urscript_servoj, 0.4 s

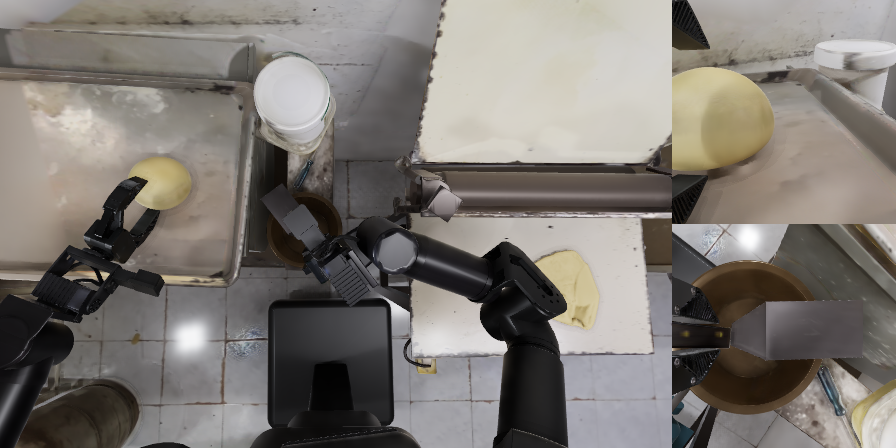R joints -52 -24 65 -109 -130 57 -86, 342 37 95, 24 19 -95, 60 -80 -1, 23. L joints 53 65 36 -118 -26 -9 -11, 457 378 177, 84 -31 -45, -41 17 -90, 103. Camera 302 7 931, 11 -2 -99, 0 -100 2
servoj([-0.9006, -0.4188, 1.1312, -1.9045, -2.2754, 1.0022, -1.5030]) # right
rq_move(198) # right
servoj([0.9175, 1.1392, 0.6279, -2.0524, -0.4595, -0.1514, -0.1947]) # left
rq_move(0) # left

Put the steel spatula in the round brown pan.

servoj([-0.9529, -0.4043, 1.2444, -1.8217, -2.1950, 0.9442, -1.3837]) # right
rq_move(255) # right
servoj([1.0246, 0.9699, 0.8325, -2.1230, -0.4503, -0.2814, -0.3043]) # left
rq_move(1) # left
